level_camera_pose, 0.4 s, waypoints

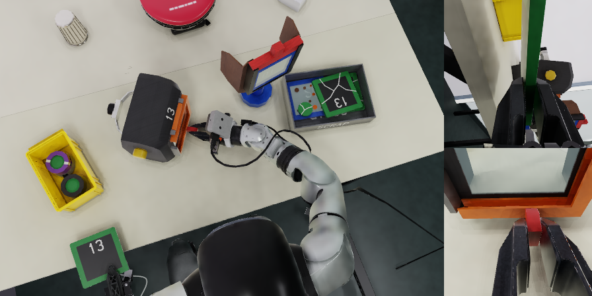R -69 920 268, -93 31 20, 21 0 98, 10. L -247 910 -62, -29 1 96, 13 -99 5, 7. Camera 955, 0 97 24, 100 0 0
R483730317407531520521500598010 L438728235471501596513401505007

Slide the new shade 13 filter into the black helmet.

R485729316410539519521500598000 L448720235487504599542410509000
